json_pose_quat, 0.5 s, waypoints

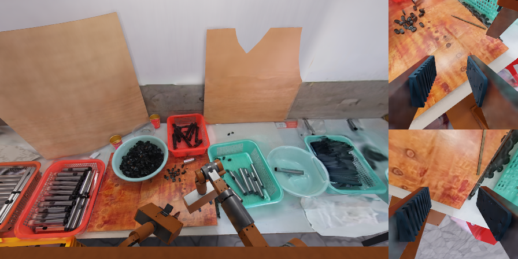R 384 -40 105, 4 -9 -100, 51 -86 10, 51. L 342 96 140, 56 -34 -76, -52 -85 0, 34. Base. Camera 58 1 954, 69 0 -73, 0 -100 -1
{"right": {"position": [0.384, -0.040, 0.105], "rotation": [0.049, 0.963, 0.264, 0.008], "gripper": 0.051}, "left": {"position": [0.342, 0.096, 0.140], "rotation": [0.093, 0.903, -0.253, 0.334], "gripper": 0.034}, "base": [0.000, 0.000, 0.000]}

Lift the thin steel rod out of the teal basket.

{"right": {"position": [0.384, -0.039, 0.105], "rotation": [0.049, 0.963, 0.265, 0.009], "gripper": 0.050}, "left": {"rotation": [0.093, 0.903, -0.254, 0.335]}, "base": [0.025, -0.001, 0.000]}
